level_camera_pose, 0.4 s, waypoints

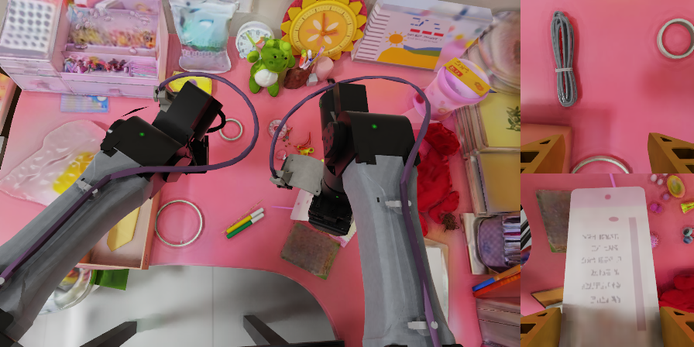R 209 584 121, 24 97 -10, 37 0 93, 62. L -59 638 221, 2 93 37, 100 -3 2, 49. Camera 755, 13 95 27, 99 -14 0
R552646280524597490537500593062 L485659305502593537600497502049

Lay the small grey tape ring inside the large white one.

R576643260558575468548500588058 L500665319493588546599500515060
